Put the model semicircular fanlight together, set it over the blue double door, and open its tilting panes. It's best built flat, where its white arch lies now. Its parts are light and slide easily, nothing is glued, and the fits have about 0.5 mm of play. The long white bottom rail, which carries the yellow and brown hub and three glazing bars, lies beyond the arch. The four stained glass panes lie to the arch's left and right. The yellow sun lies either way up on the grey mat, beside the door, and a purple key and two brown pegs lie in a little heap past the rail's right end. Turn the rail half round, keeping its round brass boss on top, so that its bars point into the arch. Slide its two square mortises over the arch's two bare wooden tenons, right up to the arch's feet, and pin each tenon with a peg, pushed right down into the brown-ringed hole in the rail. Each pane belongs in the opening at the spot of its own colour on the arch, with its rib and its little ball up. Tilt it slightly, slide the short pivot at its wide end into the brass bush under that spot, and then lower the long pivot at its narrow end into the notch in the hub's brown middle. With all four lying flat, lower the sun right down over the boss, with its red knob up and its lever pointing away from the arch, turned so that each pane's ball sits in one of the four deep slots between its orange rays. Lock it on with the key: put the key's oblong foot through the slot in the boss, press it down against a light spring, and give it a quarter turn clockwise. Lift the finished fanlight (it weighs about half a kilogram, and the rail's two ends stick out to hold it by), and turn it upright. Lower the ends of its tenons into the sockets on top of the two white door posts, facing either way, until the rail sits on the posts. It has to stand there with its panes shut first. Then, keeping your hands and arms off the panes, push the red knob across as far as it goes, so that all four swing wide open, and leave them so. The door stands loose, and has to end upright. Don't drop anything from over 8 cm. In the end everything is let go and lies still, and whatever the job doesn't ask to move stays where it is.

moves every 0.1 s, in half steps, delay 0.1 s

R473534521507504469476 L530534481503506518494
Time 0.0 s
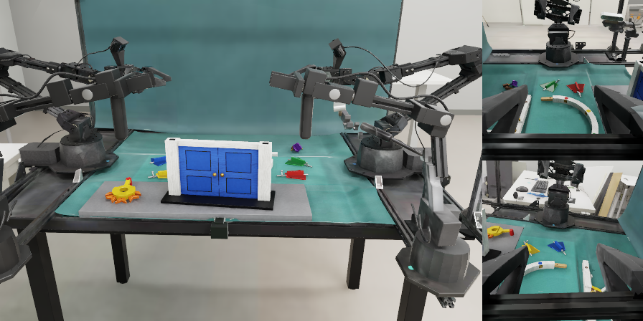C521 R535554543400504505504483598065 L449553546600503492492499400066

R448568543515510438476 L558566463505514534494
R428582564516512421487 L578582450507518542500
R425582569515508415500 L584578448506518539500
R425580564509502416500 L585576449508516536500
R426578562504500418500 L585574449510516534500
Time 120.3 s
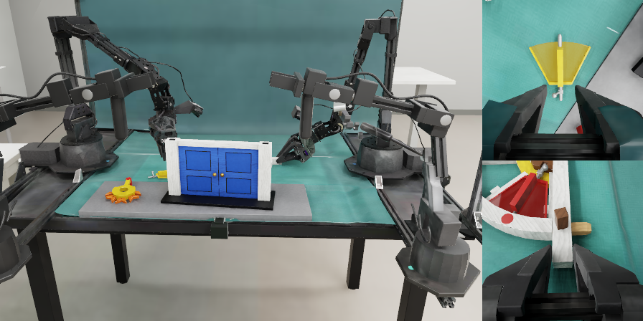C521 R531619550418557502503500600018 L446609526502600498541497409027

L498542503
L495538504
L495534504
L495530504
L494524506
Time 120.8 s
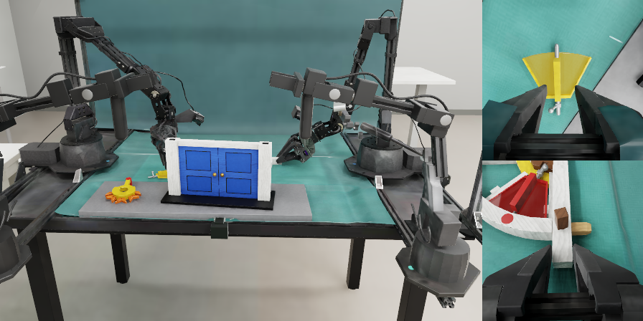C521 R531619550418557502503500600018 L447616525502600498541497409027

L494522506
L494524506
L492526505
L492524505
L492518505
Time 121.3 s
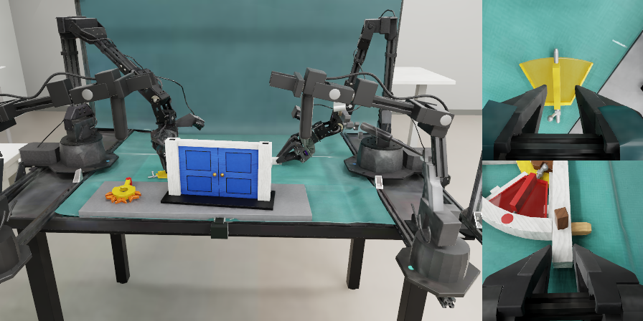C521 R531619550418557502503500600018 L447618525502600498541497409027

L492512505
L492510505
L492510505
L495508504
L498504503
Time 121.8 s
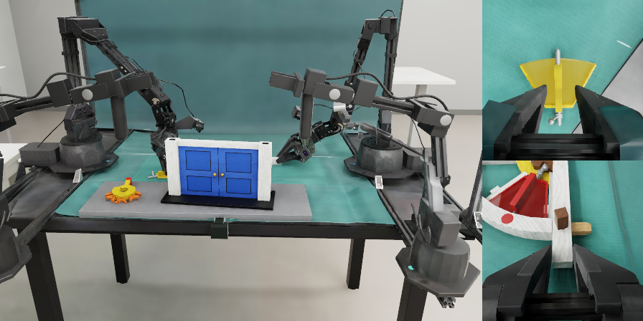C521 R531619550418557502503500600018 L446620525501600498541498409027

hold
hold
hold
L499500502502500501473
L502500501502500501473
L500500500500500500487
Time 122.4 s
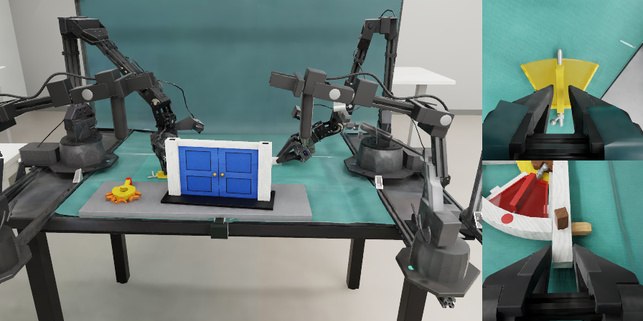C521 R531619550418557502503500600018 L446620526501600499541498409010

L503500499500500500495
L503500499500498500495
L501500498500498500495
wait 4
L502470497
L502440497498502499495
L514408497499510497495
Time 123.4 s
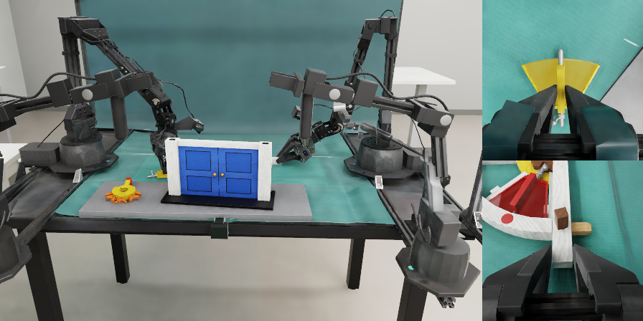C521 R531619550418557502503500600018 L445619526499600499542500409006

L525390497499516497495
L562420503503546502495
L593454513506572506495
L613480518505584510495
L618486519507588511495
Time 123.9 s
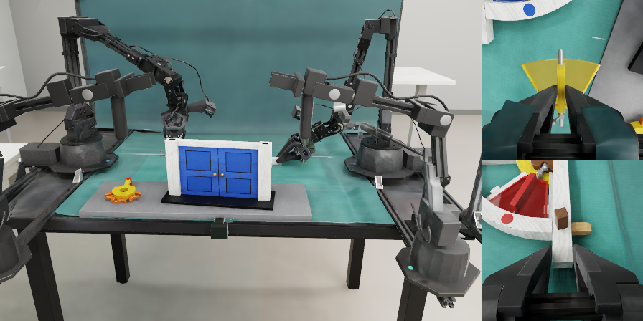C521 R531619550418557502503500600018 L456605526494600503509503400006

L618486519505588510495
L617484516504588509495
L619484517501588510495
L619482520499590509495
L621480518500590507495
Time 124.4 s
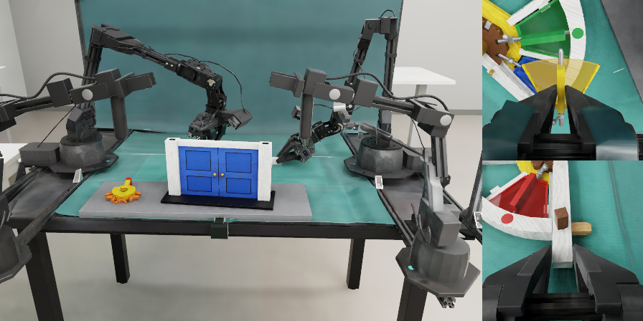C521 R531619550418557502503500600018 L483605530487598513434501425006

L622478519500588504495
L593492513499566502495
L566504510498544499495
L536512506499522497495
L520514503499508494495
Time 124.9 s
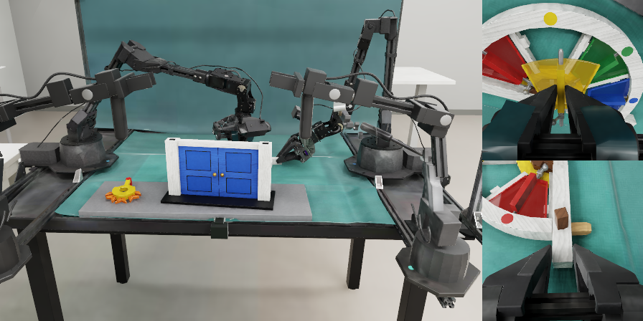C521 R531619550418557502503500600018 L499609532488598518408496462006

L514504500498502492495
L509498501499502494495
L503492502
L501490503
L502484501
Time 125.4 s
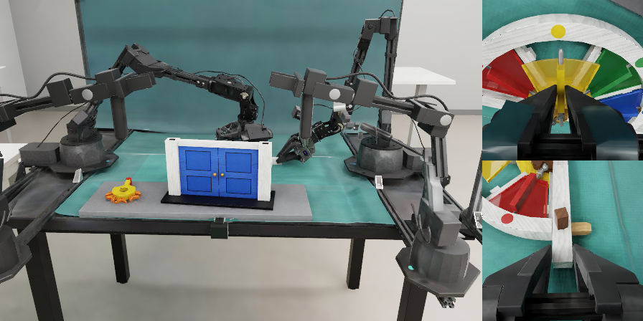C521 R531619550418557502503500600018 L501613532489598519407497464006

L502482501
L502482501
L502482501
L502482501
L502484501
L502484501
L502486501
L503490499
L500494500
hold
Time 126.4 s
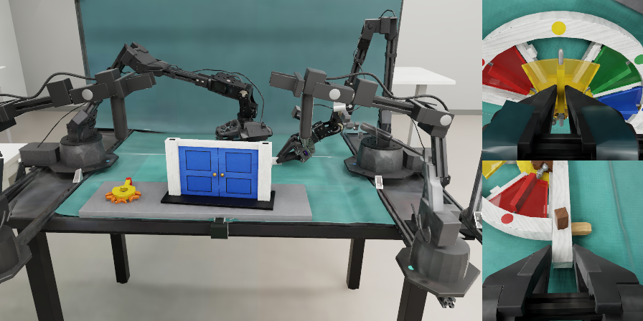C521 R531619550418557502503500600018 L501612532490598518407497464006

hold
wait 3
L502508501
L503516499
L501520498
L500522500
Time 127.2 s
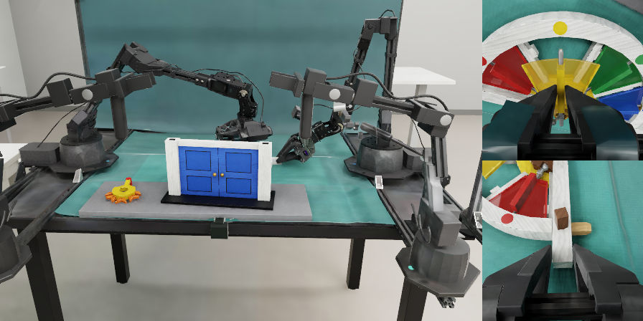C521 R531619550418557502503500600018 L502612532491598518407498464006

L498526499
L498526499
L498526499
L499528497499498502495
L498526496
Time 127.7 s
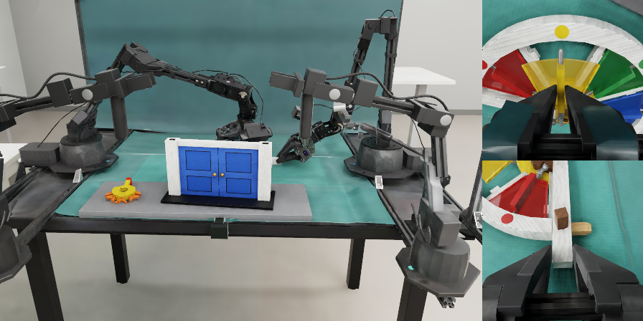C521 R531619550418557502503500600018 L502613532493598518406499465006

L497524498
L497522498
L497522498
L497520498
L497518501
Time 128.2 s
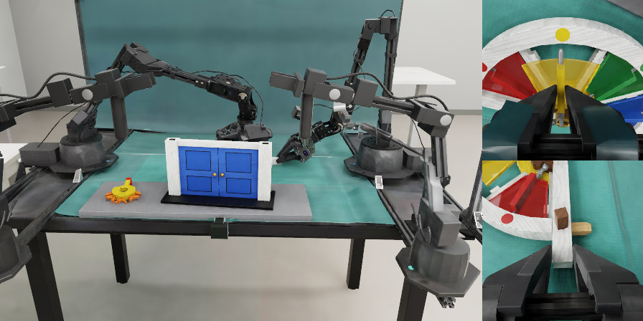C521 R531619550418557502503500600018 L502614532493598517407499464006

L498512499
L499506497
hold
hold
hold
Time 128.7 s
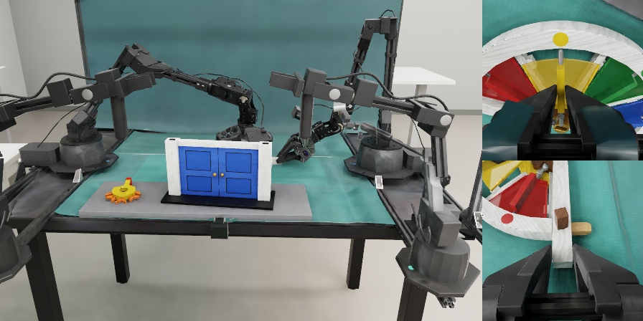C521 R531619550418557502503500600018 L502616532491598518407498464006

hold
L501500498500500500509
L502500497
L501502494497500498500
L505500491
L505498491495500497500
L505500489495500497500
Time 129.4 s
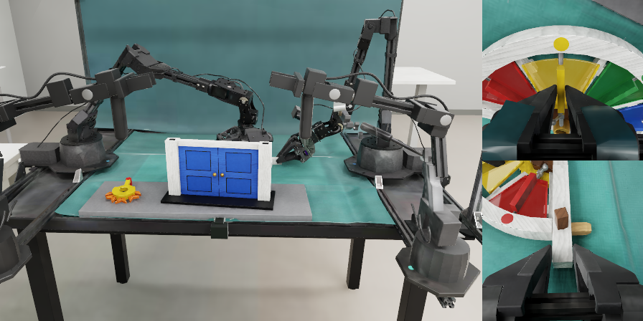C521 R531619550418557502503500600018 L502617531492598516407498463007

L506500487492500497500
L505502484492500497500
L506504487493500496500
L503506488495502497500
R500498500500500500490 L504508490
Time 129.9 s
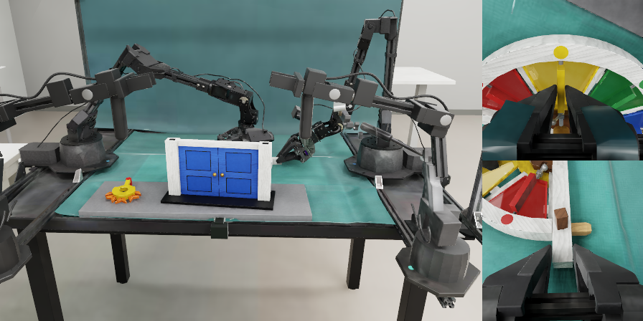C521 R531619550418557502503500600018 L503617529493599512407498462007

L501508494
R500500500500500500504 L501510494
L501512494
L500510493
L500508493
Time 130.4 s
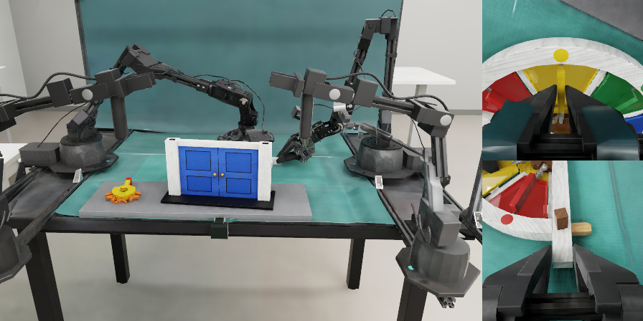C521 R531619549418557502503500600018 L503618529494599511407499462007

L500508493
L500508493
L500508496
L500508496
R500498500500502500490 L501506494
R500498500500500500504 L501504494
L500506493
L500504496
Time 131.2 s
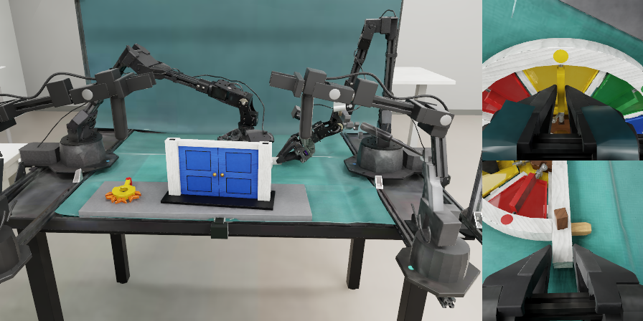C521 R531619549418557502503500600018 L503619529494599511407499462007

R500500500500500500490 L501502498500500500523
L500502500500500500523
R500500500500500500504 L498502499500500500514
hold
L497472501
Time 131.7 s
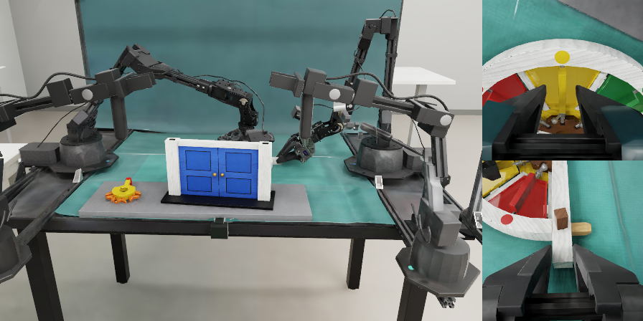C521 R531619549418557502503500600018 L504619529495599511407499463029

R500500500500500500490 L496442502
R500500500500500500504 L481406500501502503500
L470374495502504501500
L447366491502504501500
R500500500500500500490 L427374485502504501500
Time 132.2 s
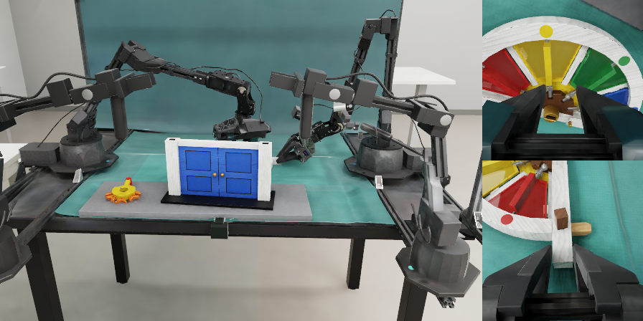C521 R531619549418557502503500600018 L498608529489599512408495462029

R500500500500500500504 L411384485502506504500
L402392487504506505500
R500500500500500500490 L403396489504504505500
L402398491503504502500
R500500500500500500504 L399400492502506501500
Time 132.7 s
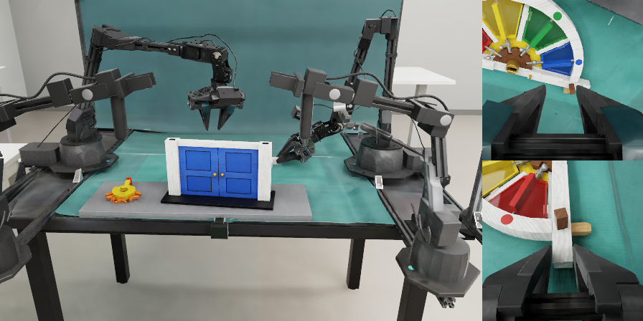C521 R531619549418557502503500600018 L480585527486598514407492465029

L400402490503506499500
L403454478503508499500
L405504467503510499500
R500500500500500500490 L408548455503512499500
R500500500500500500504 L411568450502514497500
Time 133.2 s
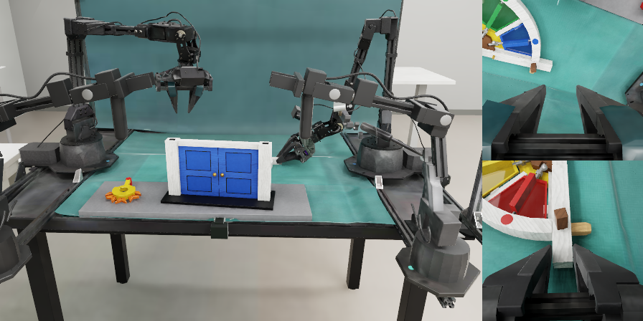C521 R531619549418557502503500600018 L459574522488598516405493470029

L410578447500516496500
R500500500500500500490 L412580448500516496500
L413580451499518497500
R500500500500500500504 L413582451499518497500
L420576455498518496500
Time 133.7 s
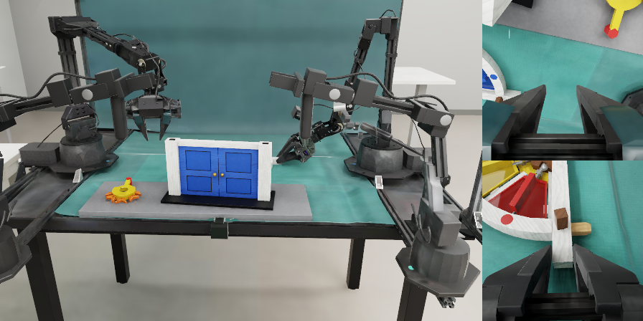C521 R531619549418557502503500600018 L440591510493598516402496481029

L425572458499518497500
L438558467498516499500
L448550475500512500500
R500500500500500500490 L463536484500508500500
R500500500500500500504 L475526491
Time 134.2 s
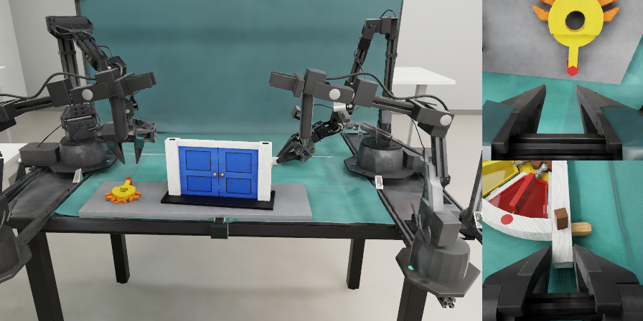C521 R531619549418557502503500600018 L427603501498599514400499492029

L485516498
R500500500500500500490 L492510502
L493508503
R500500500500500500504 L495508504
L495508504
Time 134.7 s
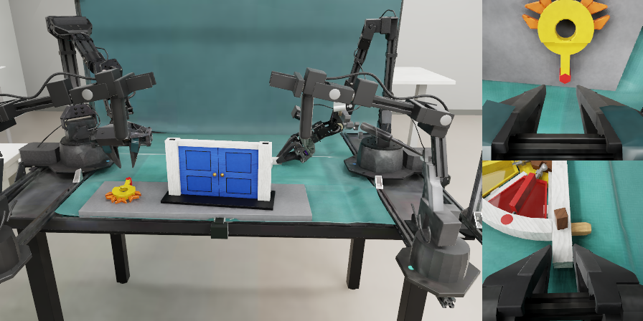C521 R531619549418557502503500600018 L425605500499599514400499493029

L495508504
L495506504
L496506502
L499504502
hold
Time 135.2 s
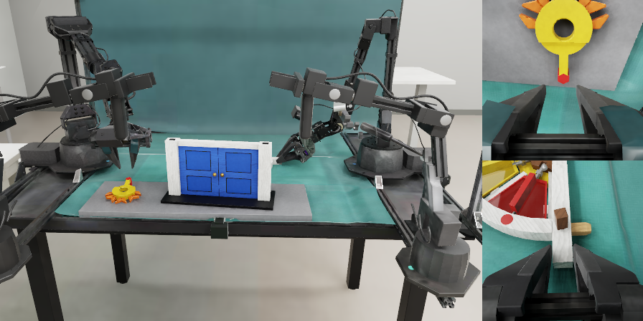C521 R531619549418557502503500600018 L424606500498599515400499493029

hold
hold
R500500500500500500490
L499520502502502501500
R500500500500500500504 L497536501
L497538501
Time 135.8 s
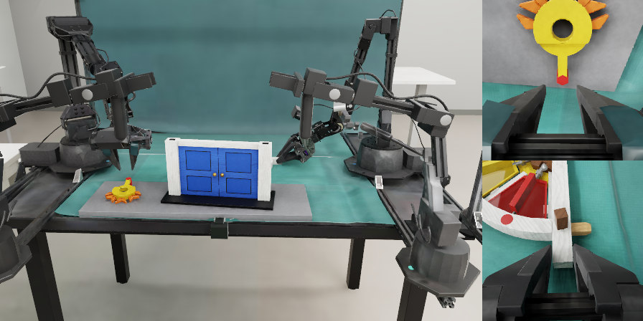C521 R531619549418557502503500600018 L424608501497599516400498494029

L497534501
R500500500500500500490 L500530500
R500500500500500500504 L500526500
L497522501
R500500500500500500490 L500512500
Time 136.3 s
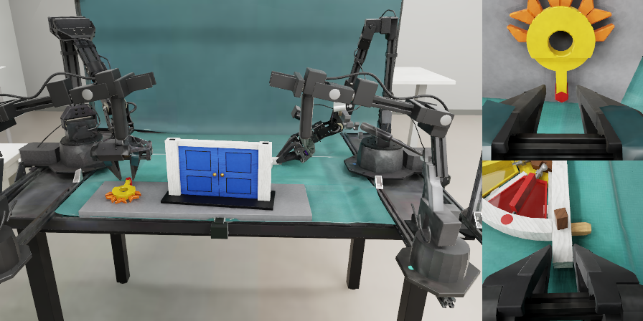C521 R531619549418557502503500600018 L424615501497599516400498494029

L500512500
R500500500500500500504 L499514502
L499518502
L500516500
L500508500
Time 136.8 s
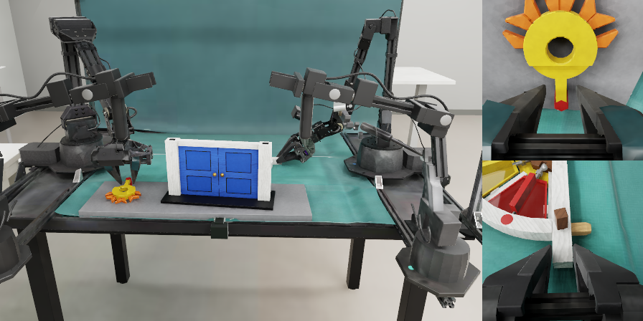C521 R531619549418557502503500600018 L424618501497599516400498494029

hold
hold
hold
R500500500500500500520 L499502502503500499471
R500500500500500500520 L500500500501500498471
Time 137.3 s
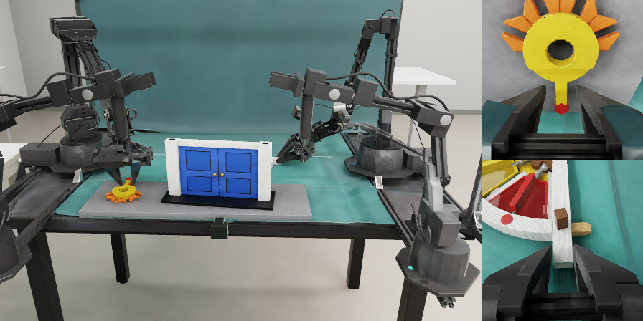C521 R531619549418557502503500600021 L424619501497599516400498494022

R500498500500500500513 L498500499500500500485
L498500499500500500491
R512478500 L500500500500500500491
R522458499 L500500500500500500491
R529426499 L500470500
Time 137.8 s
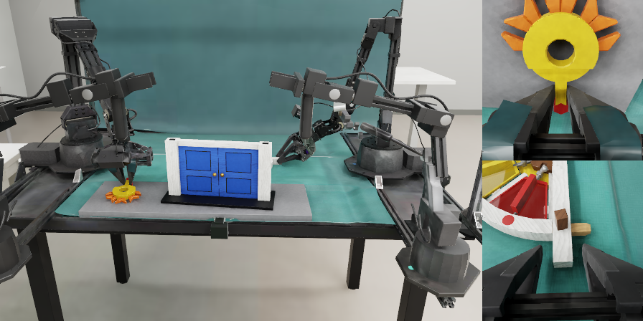C521 R532617549418557502503500600037 L424619501498599516400498494010

R529404499 L501442498
R482416506515490518500 L506404499494498499491
R432434515528480538500 L512380496487498499491
R395442517536478553500 L537406523458482495491
R385442518540482560500 L561440554433464494491
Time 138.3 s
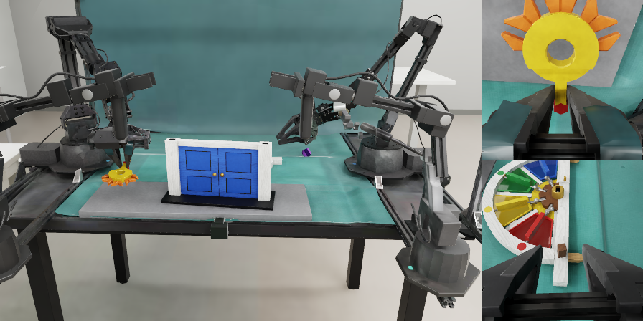C521 R529601550411546500495490599037 L423605502496599513400496494010

R398448517542492557500 L582466581423450480491
R412454514541498551500 L584474589425446470491
R431464505536500541500 L584474589436448451491
R445470501529502532500 L587474596448446440491
R460478501519502523500 L589472600467448435491
